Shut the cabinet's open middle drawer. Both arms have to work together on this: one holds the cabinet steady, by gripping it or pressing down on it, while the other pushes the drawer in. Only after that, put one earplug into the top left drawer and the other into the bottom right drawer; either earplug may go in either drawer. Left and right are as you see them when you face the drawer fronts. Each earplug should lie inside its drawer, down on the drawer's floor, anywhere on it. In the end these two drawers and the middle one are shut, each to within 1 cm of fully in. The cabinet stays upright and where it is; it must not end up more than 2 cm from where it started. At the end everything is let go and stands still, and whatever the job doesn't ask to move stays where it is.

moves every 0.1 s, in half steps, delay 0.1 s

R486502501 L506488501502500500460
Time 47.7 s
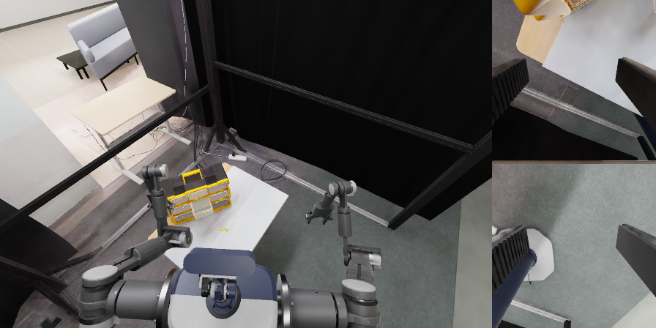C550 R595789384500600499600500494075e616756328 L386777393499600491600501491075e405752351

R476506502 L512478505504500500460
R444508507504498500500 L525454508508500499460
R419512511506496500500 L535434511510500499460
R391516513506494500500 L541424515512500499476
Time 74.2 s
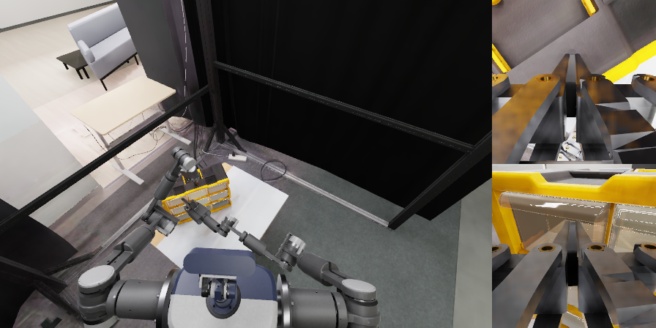C550 R407772414427520566567500574000e544758323 L427759432504598520599500483000e389731367

R510496475e520512496
R517498458e527524486
R522498446
R523498440
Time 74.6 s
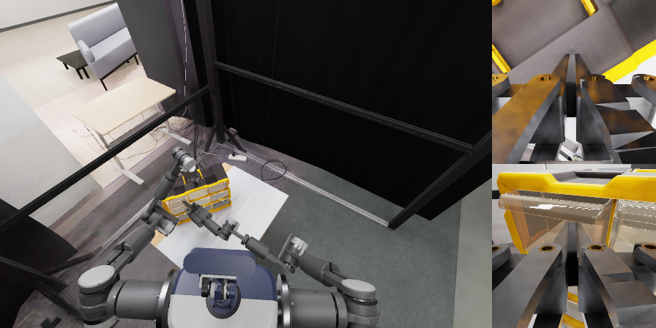C550 R409772408428521566567500574000e547761321 L427759432504598520599500483000e389731367

R523498438
R523498438
R523500438
R516498453
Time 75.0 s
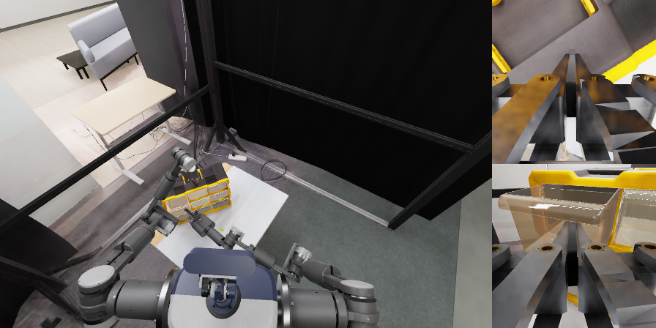C550 R415772395428521566567500574000e553768314 L427759432504598520599500483000e389731367

R511498465e519512488
R506508481e514506497
R501516494
R500522498
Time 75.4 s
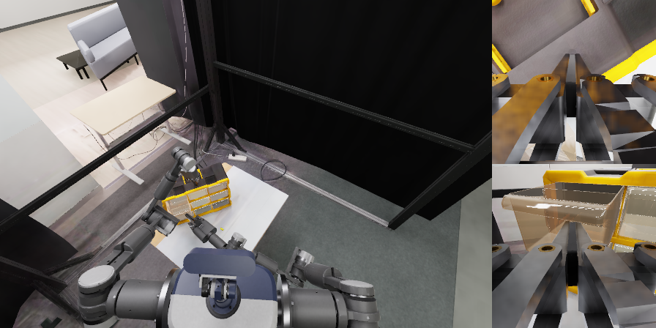C550 R417771389427520566567500574000e556771310 L427759432504598520599500483000e389731367

R500524498
R500516500
R500506500
hold
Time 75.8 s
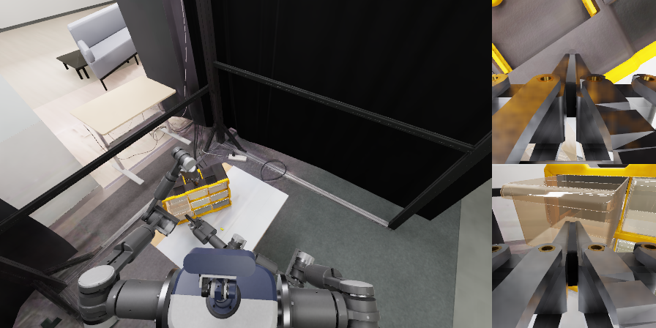C550 R416774389427519565567499575000e556772309 L427759432504598520599500483000e389731367

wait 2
R505500488 L502488498
R510502475 L502474496
R523508468 L507462489
R537516463 L515454485500496500500
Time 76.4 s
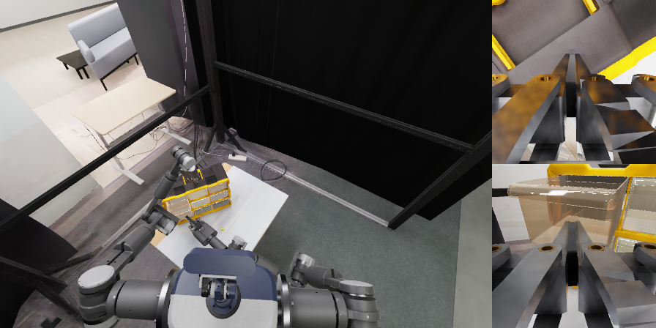C550 R418775385427519566567500574000e560773307 L426756430503598519599500484000e391729368

R564526471498496498500 L532468469498490500532
R585534481496494498500e604510515 L547484456496484500532
R609544487500494496500 L565492436492480499526e556500495
R625550486500494494500 L576498423488476499507e563502491
